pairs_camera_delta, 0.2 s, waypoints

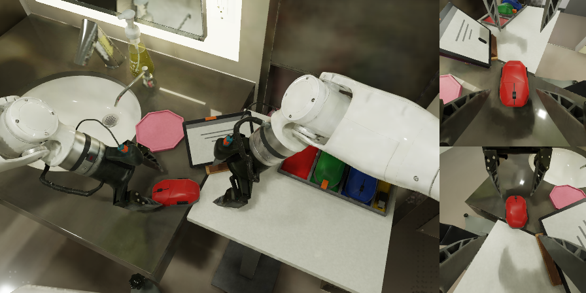R -7 76 698, -57 48 67, -4 -83 56, 85. L -143 91 734, 64 41 65, 4 83 -56, 85. Camera 705, 0 -57 -83

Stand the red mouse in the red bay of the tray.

R: position x=+18 y=+0 z=-7 rotation rx=-0.1 ry=-0.3 rz=+0.1 grip=+1 | L: position x=+6 y=-2 z=-2 rotation rx=+0.0 ry=-2.9 rz=+1.9 grip=+1
